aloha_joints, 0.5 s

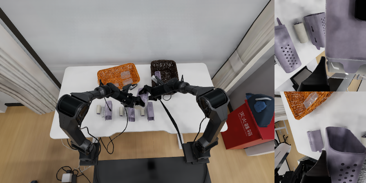R joints 23 105 -57 70 37 -18, 307 -12 173, 11 69 -71, -18 -69 -70, 66. L joints -27 98 -49 -63 45 33, 236 26 184, -7 -71 -70, -19 -68 71, 72. Camera -148 47 1014, 50 -2 -87, -1 -100 1
[-0.476, 1.714, -0.859, -1.103, 0.793, 0.573, 0.72, 0.399, 1.839, -0.996, 1.227, 0.654, -0.313, 0.66]

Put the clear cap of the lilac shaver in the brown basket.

[-0.502, 1.624, -0.727, -1.147, 0.757, 0.615, 0.31, 0.409, 1.836, -0.993, 1.233, 0.652, -0.307, 0.25]
